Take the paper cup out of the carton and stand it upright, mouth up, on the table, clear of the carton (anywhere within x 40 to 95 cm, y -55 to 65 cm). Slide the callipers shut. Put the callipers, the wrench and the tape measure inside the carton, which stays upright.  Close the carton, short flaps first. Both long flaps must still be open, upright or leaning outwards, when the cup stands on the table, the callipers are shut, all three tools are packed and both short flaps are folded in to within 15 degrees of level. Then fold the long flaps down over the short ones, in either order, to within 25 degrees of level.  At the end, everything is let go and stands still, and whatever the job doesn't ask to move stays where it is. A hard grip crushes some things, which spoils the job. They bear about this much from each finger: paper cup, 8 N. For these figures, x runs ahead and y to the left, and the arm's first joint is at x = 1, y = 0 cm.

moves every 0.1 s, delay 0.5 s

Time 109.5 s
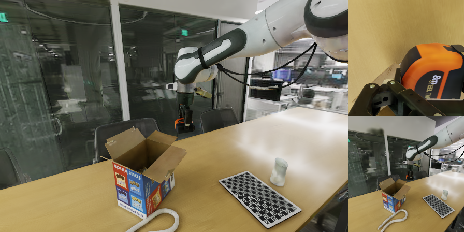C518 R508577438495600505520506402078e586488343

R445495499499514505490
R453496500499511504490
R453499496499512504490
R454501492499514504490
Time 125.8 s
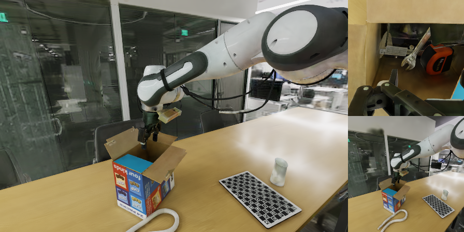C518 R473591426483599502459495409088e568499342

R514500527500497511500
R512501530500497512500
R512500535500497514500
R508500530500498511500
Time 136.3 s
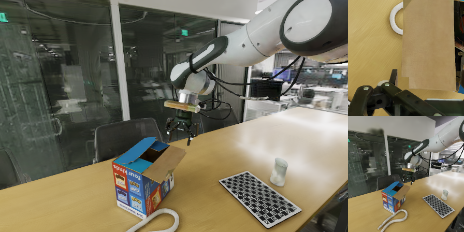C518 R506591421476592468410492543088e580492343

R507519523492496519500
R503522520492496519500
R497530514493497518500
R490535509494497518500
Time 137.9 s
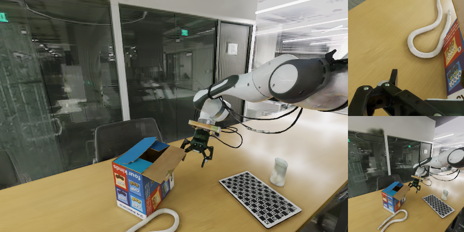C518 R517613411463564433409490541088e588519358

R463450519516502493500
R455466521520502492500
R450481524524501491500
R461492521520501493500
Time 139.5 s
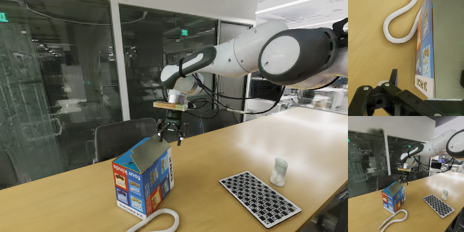C518 R492592420481592464410498544088e571505347

R485510512506500501500
R487507511505500501500
R488504511505501501500
R489502512504501502500
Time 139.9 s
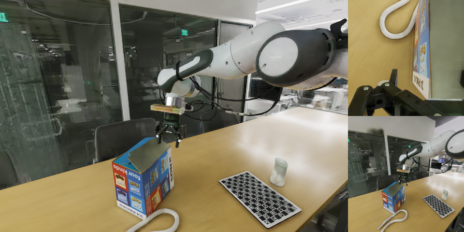C518 R491595421482593468410498544088e569505346

R489501512504500502500
R489501512504500503500
R490501510504500502500
R492501507502500502500
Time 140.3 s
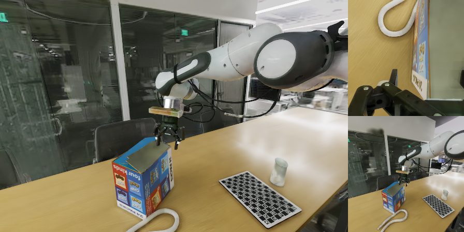C518 R490597421484594469410499544088e568506346

R495501504
R498501503
hold
hold
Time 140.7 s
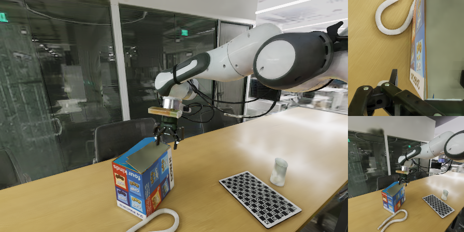C518 R488597423483594472411497545088e568507346

hold
R501499498
R501498498
R501498498
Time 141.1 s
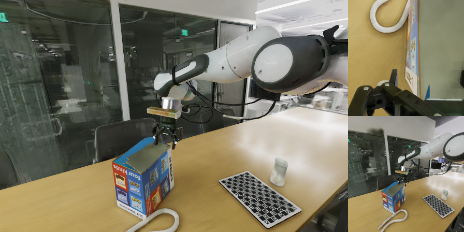C518 R487597424482595473411495545088e567508346

R501499498
R501499498
R501499498
R501499498
R501480498
R502461499
R505445504
R508436508
R512435514502501502500
R514439519504501503500
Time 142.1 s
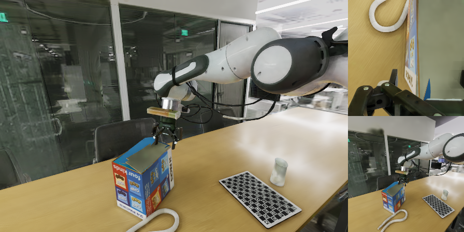C518 R487597424482595473411495545088e567508346

R511460513504501502500
R507478506
R503493500
R500500497
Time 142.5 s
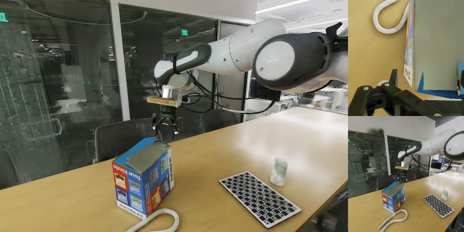C518 R488581427481595474410494543088e568506346

R501502497
R501502497
R501502497
R501501498
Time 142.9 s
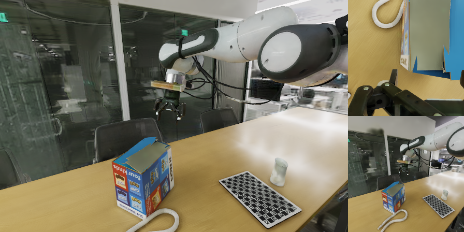C518 R490570431479595477411490545088e570503345

hold
hold
hold
hold
hold
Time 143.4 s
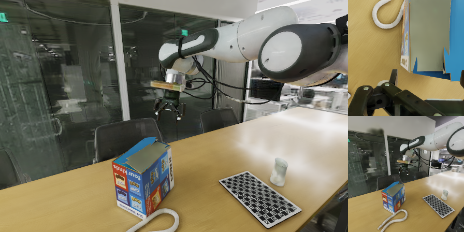C518 R490571430479595477411491544088e570503345

hold
hold
hold
hold
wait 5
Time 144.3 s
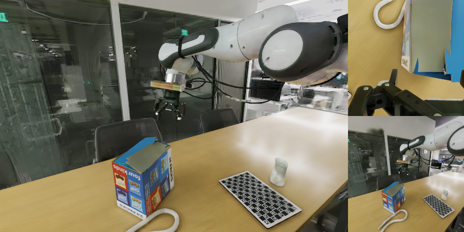C518 R491571430479595477410491544088e570502345

done
